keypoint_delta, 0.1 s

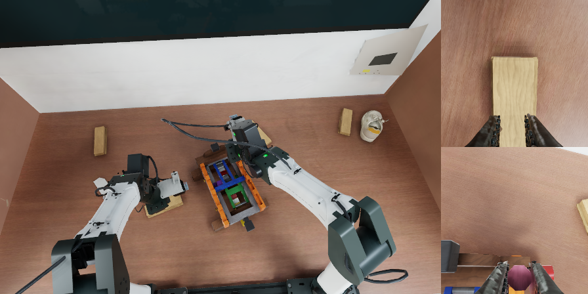R 42 695 401, -27 69 67, 92 0 38, 14. L -192 796 236, 23 96 15, 39 5 -92, 20. Camera 865, -1 88 48, 100 1 0

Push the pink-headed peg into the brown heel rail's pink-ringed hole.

R500500500512500505487500495 L500500501499500500499500500
